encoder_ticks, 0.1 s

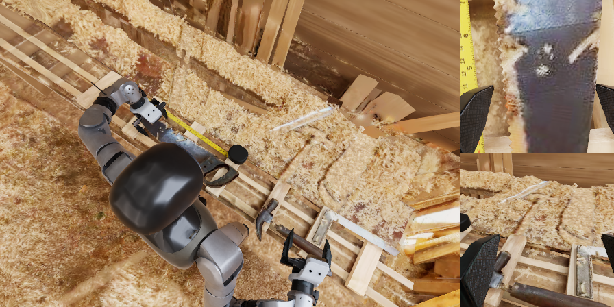R joints 23 -20 -68 -36 30 43 73, 163 -282 209, 89 36 -29, 36 -93 -4, 82. L joints -13 72 -23 42 -12 -41 -80, 162 300 39, -6 -47 -88, -100 3 5, 82. Camera 41 -133 952, 22 18 -96, 63 -77 0
2314,1817,1274,1636,2393,2537,2877,82,1895,2867,1790,2530,1909,1579,1143,82

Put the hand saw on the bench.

2314,1817,1274,1636,2393,2537,2877,82,1891,2857,1788,2547,1919,1572,1152,82
